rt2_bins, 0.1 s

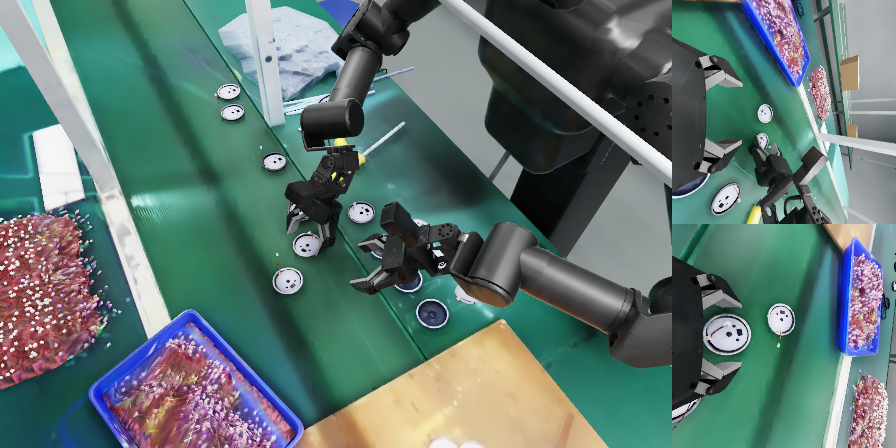R 407 -150 10, 54 19 -82, 34 -94 1, 82. L 366 17 114, 62 -53 -58, -65 -76 0, 81. Camera 644 456 963, -27 -52 -81, -88 48 -1

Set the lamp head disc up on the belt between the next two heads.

0 128 128 127 128 128 128 56 128 128 128 128 128 128 59
